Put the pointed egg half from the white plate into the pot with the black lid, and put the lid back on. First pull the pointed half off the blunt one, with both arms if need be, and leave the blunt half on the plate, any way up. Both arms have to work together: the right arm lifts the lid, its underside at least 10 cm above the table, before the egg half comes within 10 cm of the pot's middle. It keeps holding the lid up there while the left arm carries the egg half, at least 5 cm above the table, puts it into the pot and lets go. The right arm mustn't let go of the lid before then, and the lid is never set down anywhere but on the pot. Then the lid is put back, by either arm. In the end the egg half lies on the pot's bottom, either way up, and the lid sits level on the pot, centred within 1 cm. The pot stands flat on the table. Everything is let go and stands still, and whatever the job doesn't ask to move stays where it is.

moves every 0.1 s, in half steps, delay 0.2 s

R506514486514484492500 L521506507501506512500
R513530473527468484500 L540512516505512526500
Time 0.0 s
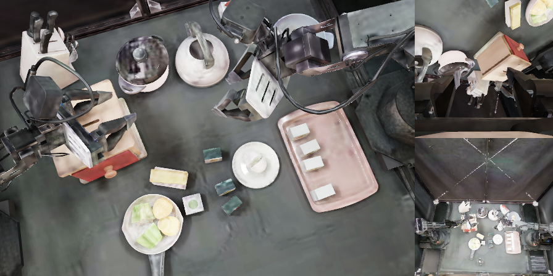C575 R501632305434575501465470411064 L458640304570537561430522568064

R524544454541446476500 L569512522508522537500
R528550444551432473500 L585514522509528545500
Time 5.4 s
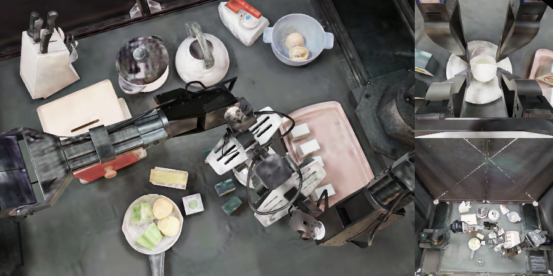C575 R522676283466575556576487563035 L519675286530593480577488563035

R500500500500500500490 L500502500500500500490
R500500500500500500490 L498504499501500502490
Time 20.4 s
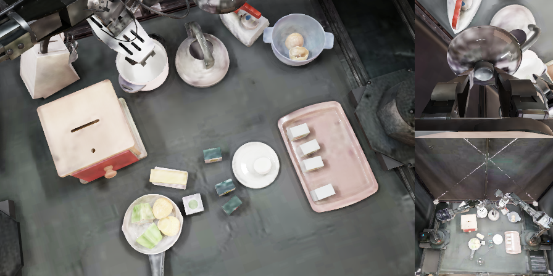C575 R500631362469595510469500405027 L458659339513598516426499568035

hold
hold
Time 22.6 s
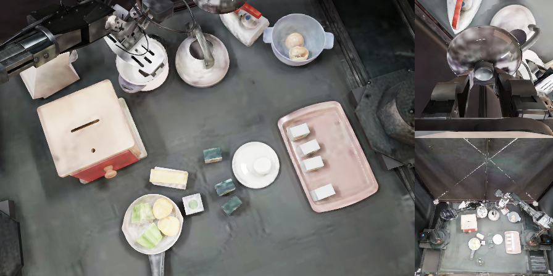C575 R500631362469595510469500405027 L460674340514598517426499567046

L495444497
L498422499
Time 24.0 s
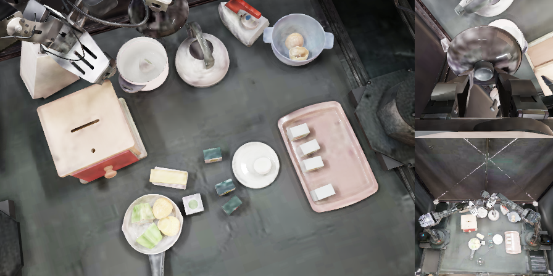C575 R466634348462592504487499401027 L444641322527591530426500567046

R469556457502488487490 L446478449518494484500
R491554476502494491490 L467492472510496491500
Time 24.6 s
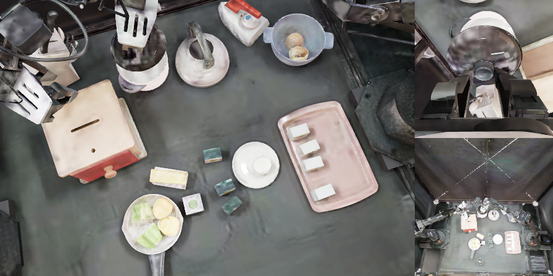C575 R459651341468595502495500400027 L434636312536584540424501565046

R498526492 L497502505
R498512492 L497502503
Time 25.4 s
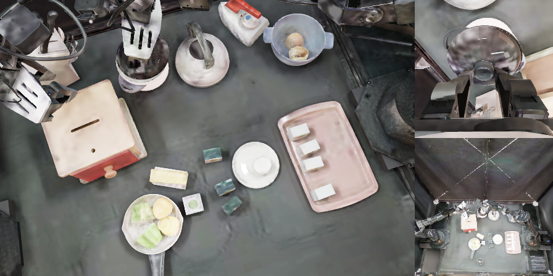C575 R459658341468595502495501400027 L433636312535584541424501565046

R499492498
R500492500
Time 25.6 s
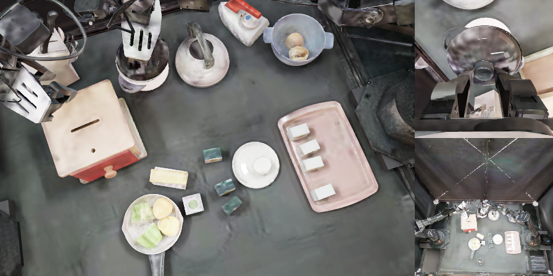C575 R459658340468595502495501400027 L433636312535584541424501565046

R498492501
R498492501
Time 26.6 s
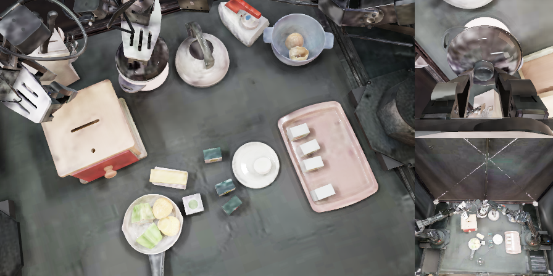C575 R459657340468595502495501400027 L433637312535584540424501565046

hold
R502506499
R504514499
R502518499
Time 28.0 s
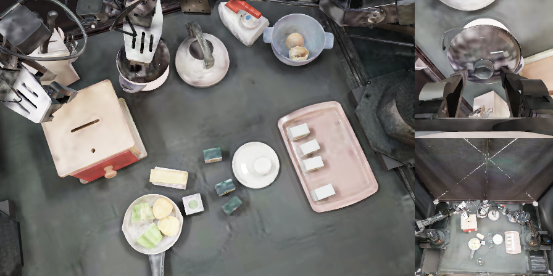C575 R459659340467595502495501400045 L433637312535584540424501565046

R498494501
R502476499
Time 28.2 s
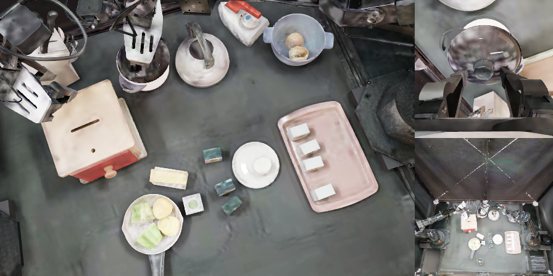C575 R459660340468595502495501400045 L433637312535584540424501565046

R504456501
R506440500
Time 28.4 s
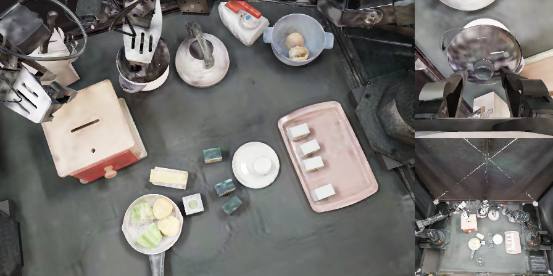C575 R459659340469595502496501400045 L433637312535584540424501565046

R509418502
R509398504
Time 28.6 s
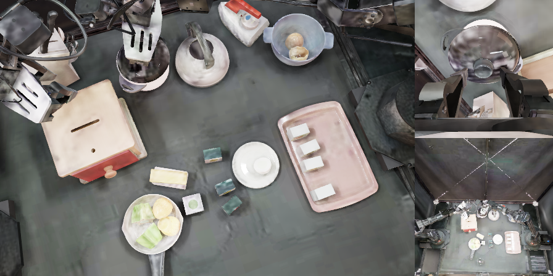C575 R460657340470596501496500400045 L433637312535584540424501565046

R505418503500500506500
R504448505500502506500
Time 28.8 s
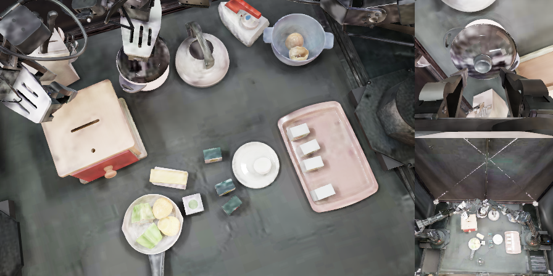C575 R461651340471596501496500400045 L433637312535584540424501565046

R502470506
R502474506
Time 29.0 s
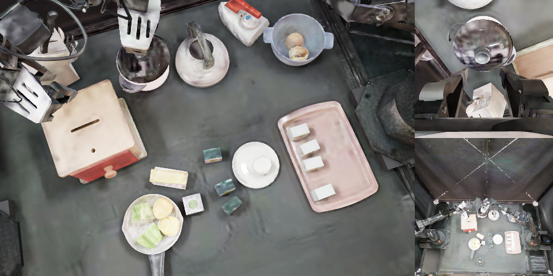C575 R461647339470595501497500400045 L433637312535584540424501565046

R502474506
R502474506
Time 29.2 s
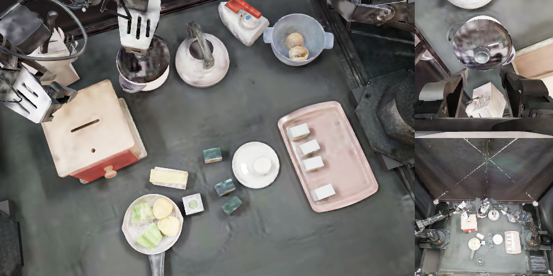C575 R461647339470595501497500400045 L433637312535584540424501565046

R501482504
R501490504
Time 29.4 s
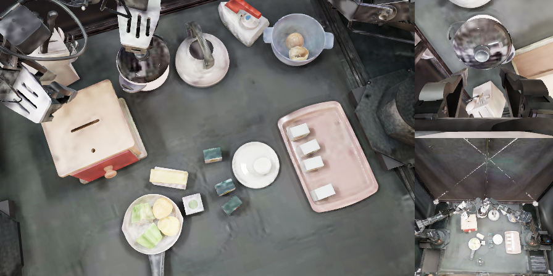C575 R461645339469595501497500400045 L433637312535584540424501565046

R501496504
hold
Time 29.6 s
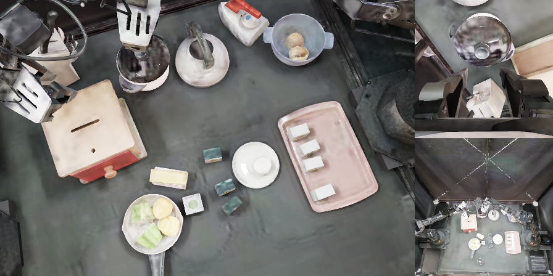C575 R461644339468595501496500400045 L433637312535584540424501565046

hold
hold
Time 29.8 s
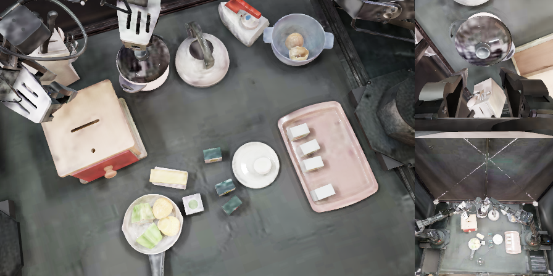C575 R461644340468595501496500400045 L433637312535584540424501565046

hold
hold
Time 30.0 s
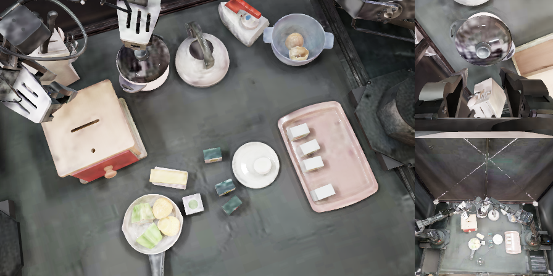C575 R461644340468595501496500400045 L433637312535584540424501565046

hold
hold
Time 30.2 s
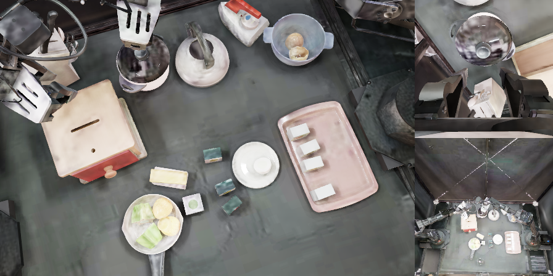C575 R461644340468595501496500400045 L433637312535584540424501565046

hold
hold
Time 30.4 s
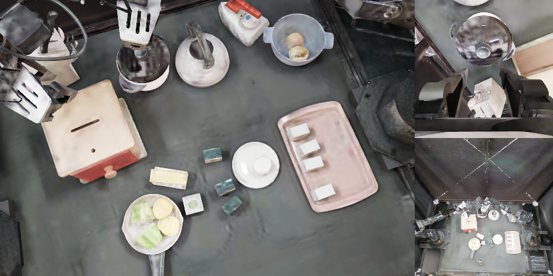C575 R461644340468595501496500400045 L433637312535584540424501565046

hold
hold
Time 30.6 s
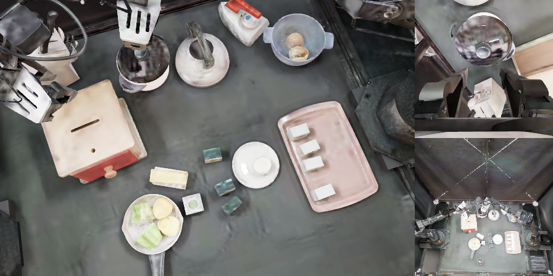C575 R461644340468595501496500400045 L433637312535584540424501565046

hold
hold
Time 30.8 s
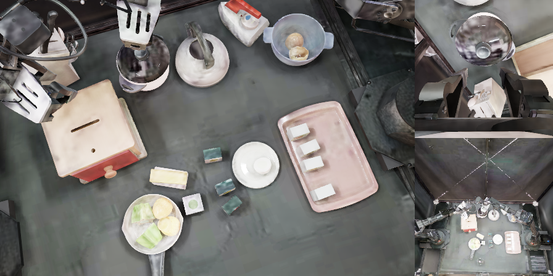C575 R461644340468595501496500400045 L433637312535584540424501565046

hold
hold
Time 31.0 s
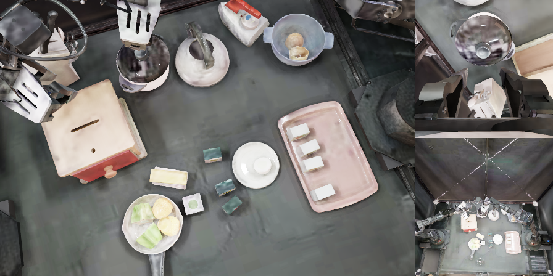C575 R461644340468595501496500400045 L433637312535584540424501565046

done
